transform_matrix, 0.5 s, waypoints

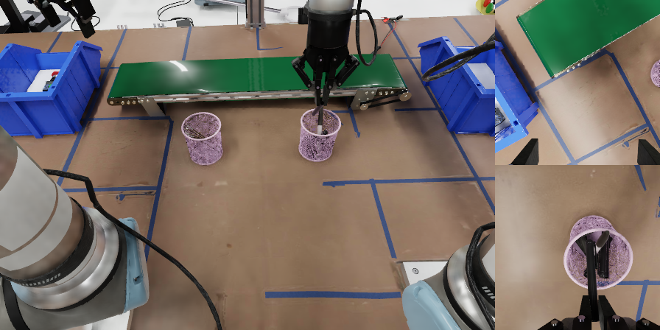R 403 -123 168, -26 -1 -97, 1 -100 0, 10. L 477 360 293, 4 -3 -100, -49 -87 0, 89. Camera -123 23 614, 63 1 -78, -1 -100 -3
right matrix: 0.966 0.006 -0.259 0.403 0.005 -1.000 -0.005 -0.123 -0.259 0.004 -0.966 0.168; gripper: 0.010
left matrix: 0.869 -0.493 0.042 0.477 -0.492 -0.870 -0.025 0.360 0.049 0.001 -0.999 0.293; gripper: 0.089

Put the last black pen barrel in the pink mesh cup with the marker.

right matrix: 0.911 0.007 -0.412 0.415 0.007 -1.000 -0.003 -0.121 -0.412 0.000 -0.911 0.134; gripper: 0.000
left matrix: 0.869 -0.492 0.043 0.477 -0.492 -0.870 -0.025 0.360 0.050 0.001 -0.999 0.294
